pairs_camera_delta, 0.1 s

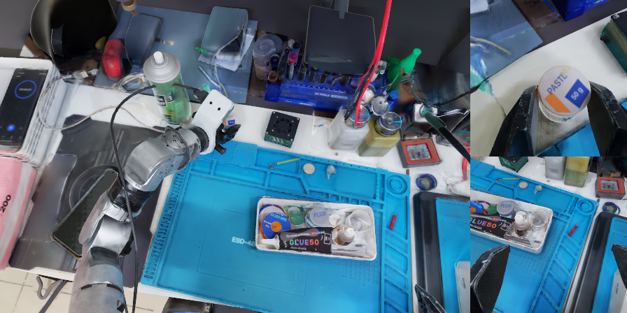R 284 167 412, -17 -51 85, 98 -18 9, 82. L -11 -72 666, 53 -36 77, 76 60 -25, 33. Camera 620, 0 -38 -92

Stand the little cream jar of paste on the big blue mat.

R: position x=+0 y=+0 z=+0 | L: position x=-3 y=-6 z=-21 rotation rx=+0.0 ry=+0.2 rz=-0.1 grip=-9
